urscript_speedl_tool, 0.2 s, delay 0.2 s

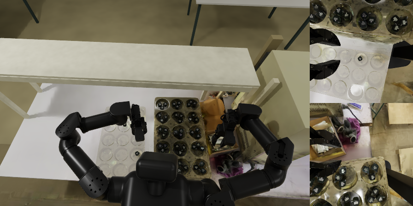R 402 1058 378, -5 97 -25, -98 0 18, 35. L -87 1063 454, 1 100 -2, -99 0 -16, 40. Camera 1371, 1 84 54, 100 -1 0

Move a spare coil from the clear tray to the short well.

speedl(in_tool([0.000, 0.000, 0.000, 0.00, 0.00, 0.00]), a=5) # right
rq_move(171) # right
speedl(in_tool([-0.002, 0.001, -0.002, 0.00, 0.00, 0.00]), a=5) # left
rq_move(157) # left
